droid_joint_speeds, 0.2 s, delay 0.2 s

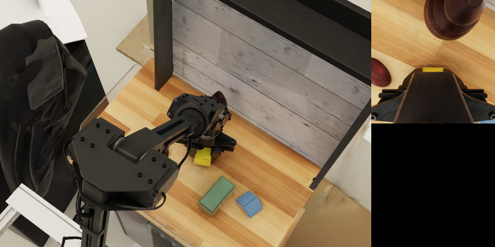R joints 3 21 25 3 44 -26, 307 19 22, -1 1 -100, 44 -90 -1, 29. Camera 14 -150 853, 35 25 -90, 58 -82 0

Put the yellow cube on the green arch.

[-0.47, -0.51, 0.53, 0.00, -0.06, 0.70, 0.76]
